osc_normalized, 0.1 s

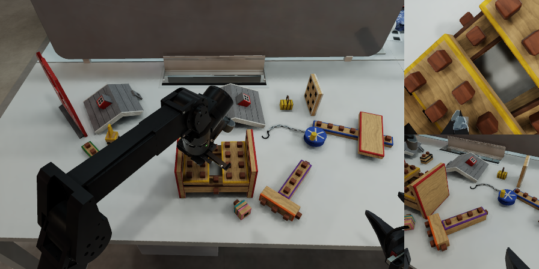R 239 -301 214, 84 44 -31, 46 -89 -1, 75. L 430 41 107, 32 3 -95, -59 -78 -22, 0. Camera -1 -1 701, 64 4 -77, 2 -100 -3

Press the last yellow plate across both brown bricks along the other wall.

[0.000, 0.000, 0.000, 0.000, 0.000, 0.000, -0.71, 0.001, 0.001, -0.006, 0.000, 0.000, 0.000, 1.00]
